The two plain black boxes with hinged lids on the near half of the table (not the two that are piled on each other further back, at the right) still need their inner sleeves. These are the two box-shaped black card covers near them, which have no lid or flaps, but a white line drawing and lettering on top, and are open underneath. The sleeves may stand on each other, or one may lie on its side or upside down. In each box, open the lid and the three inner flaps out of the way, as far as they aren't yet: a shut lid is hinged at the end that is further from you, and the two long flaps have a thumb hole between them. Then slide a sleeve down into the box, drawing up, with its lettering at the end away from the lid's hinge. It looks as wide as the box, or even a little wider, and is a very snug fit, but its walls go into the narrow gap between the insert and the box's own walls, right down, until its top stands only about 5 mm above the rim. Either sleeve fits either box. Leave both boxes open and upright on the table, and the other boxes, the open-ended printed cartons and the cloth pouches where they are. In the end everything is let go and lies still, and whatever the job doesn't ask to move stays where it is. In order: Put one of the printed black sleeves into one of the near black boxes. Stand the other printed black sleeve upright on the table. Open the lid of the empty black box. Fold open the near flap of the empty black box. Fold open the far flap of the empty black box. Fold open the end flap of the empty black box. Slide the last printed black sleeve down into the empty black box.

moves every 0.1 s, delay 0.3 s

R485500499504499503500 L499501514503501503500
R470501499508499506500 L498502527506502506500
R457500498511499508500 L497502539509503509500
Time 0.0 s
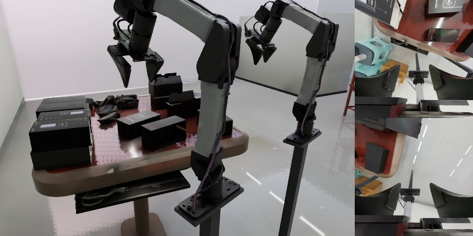C522 R600550559469590531572502569087 L470549441471590533574499567087

R467494500511501509500 L496496532510501510500
R468491502512503510500 L497492532512500510500
R467492500511503511500 L498490533513500511500
R460494496511502511500 L501492539513501510500
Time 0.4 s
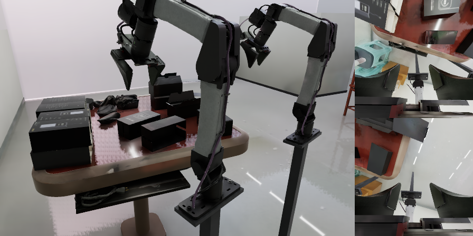C522 R589553556464588532568502573087 L471554450471589536577499563087

R469493498508502510500 L500491530511500508500
R469494501508503509500 L498492530511499508500
R466496501508504509500 L497494532511499508500
R459501499508503509500 L500497538511501507500
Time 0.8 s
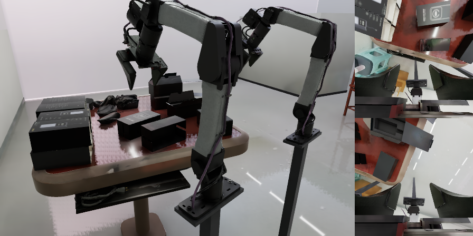C522 R578554554457583536566501575087 L471555459467584543579500561087

R464501499507502508500 L500494533511501507500
R463500502507503509500 L498494535511500507500
R460499501508503509500 L498497538511500507500
R457501499508502510500 L499498541511501507500
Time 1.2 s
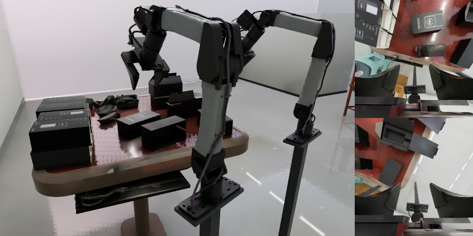C522 R568555551452578540566502575087 L472556468464580548581500559087

R465500501506502508500 L498498534510501505500
R471499502506503507500 L497499530509500504500
R474498502505503507500 L498498526508500504500
R475499500504502506500 L500498525507500504500
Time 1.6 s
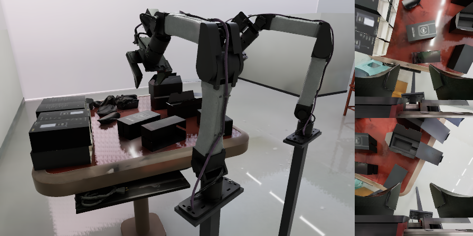C522 R557557549446573543564502577087 L473558478462575554582500557087

R479501500504501505500 L501499522506501503500
R482502502503502504500 L500499519505500502500
R484501501503502504500 L499498516505500502500
R485500501503502504500 L500498516505500502500
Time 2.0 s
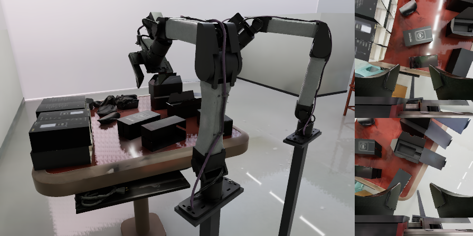C522 R551556547443569545564503577087 L473558483461572558583500556087

R486501501503501503500 L500498515505500502500
R486502501502501503500 L500499515504500502500
R487502502502501503500 L500499514504500502500
R490502502502502502500 L500499512504500501500
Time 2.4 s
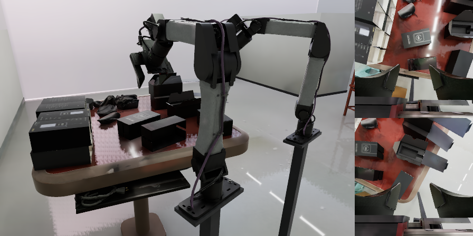C522 R548557546442567546563503577087 L473559486461570559583500555087

R492501503502502502500 L500498510504499501500
R494500503502502502500 L499497508503499501500
R494500503501502502500 L499497508503499501500
R495501503 L499497508503500501500
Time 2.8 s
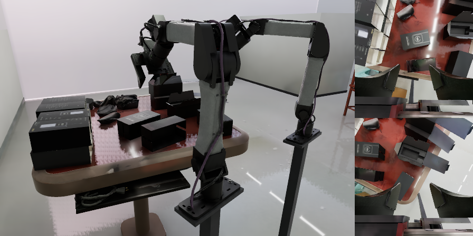C522 R546557546441566546563503578087 L474559487461570560584500555087

R495501503 L500497508503500501500
R495501503 L500497507
R497500502 L500498504
L499499502
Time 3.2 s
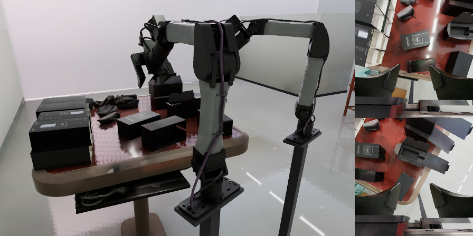C522 R545557546441566546564503577087 L473559488460569561584500555087

hold
hold
hold
hold
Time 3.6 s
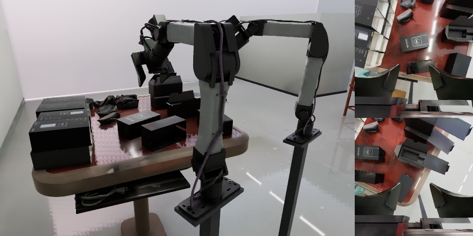C522 R544557547441565547564503576087 L473558490460568562584499555087

R478510495499496503460 L490505505508503499460
R456519490497492507460 L480509511516507499460
R442528486495490509460 L471521512519510498460
R438530485494489510460 L466518513521511500460
R436518485495488513460 L469509517523514504460
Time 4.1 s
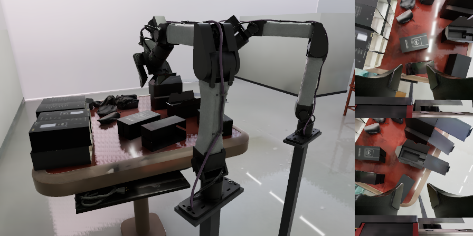C522 R540559546439564547563504578048 L472564491462567563584496554048

R434506486495488516479 L472506520523516506477
R434505485495488516500 L472508519521516507500
R433506485495487515500 L472510517520516508500
R432503484495487515500 L472509515520516509500
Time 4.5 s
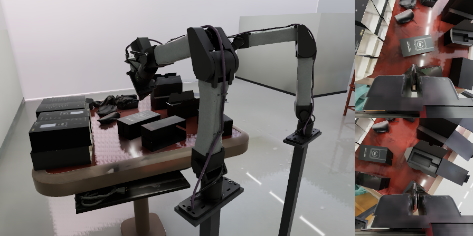C522 R523572542432563538556511582000 L461575491467558575585485550000

R433502484495487516500 L473508514519516511500
R434502484495487515500 L473506514519516512500
R435503484495486515500 L474505513518516514500
R436505484495486514500 L472510511516515513500
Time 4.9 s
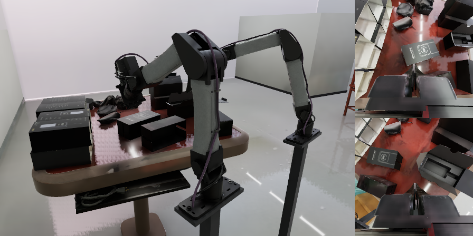C522 R505582538425560528547519586000 L451584493472545585590480540000

R438508484495487513500 L471515509514513513500
R440510485495487511500 L481507506511511511500
R442511486495488510500 L490493505508508510500
R459502488496490509500 L497479505507507509500
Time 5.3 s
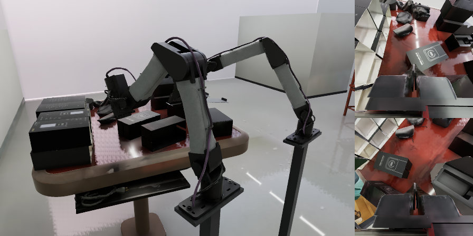C522 R487591534418554518537526589000 L442593496478533592594481529000

R477494491497493507500 L498478504506506508500
R489485493498494506500 L499483502504505506500
R490480495499495506500 L498485501503504506500
R490480495499496506500 L497487501503503505500
